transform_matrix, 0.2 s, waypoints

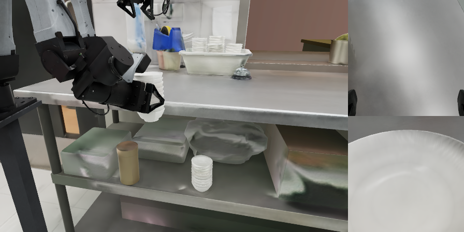R 356 -268 386, 58 73 -36, 79 -61 4, 71. L 298 129 600, 45 -34 -82, -57 -82 3, 98. Camera 422 -825 557, 0 93 -37, 100 0 0
right matrix: 0.194 0.790 0.582 0.356 0.308 -0.612 0.728 -0.268 0.932 0.038 -0.362 0.386; gripper: 0.071
left matrix: 0.690 -0.567 0.450 0.298 -0.453 -0.823 -0.344 0.129 0.565 0.033 -0.824 0.600; gripper: 0.098

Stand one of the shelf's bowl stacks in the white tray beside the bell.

right matrix: 0.190 0.876 0.444 0.354 0.300 -0.482 0.823 -0.239 0.935 -0.024 -0.355 0.459; gripper: 0.030
left matrix: 0.434 -0.823 0.366 0.331 -0.591 -0.567 -0.573 0.055 0.680 0.032 -0.733 0.586
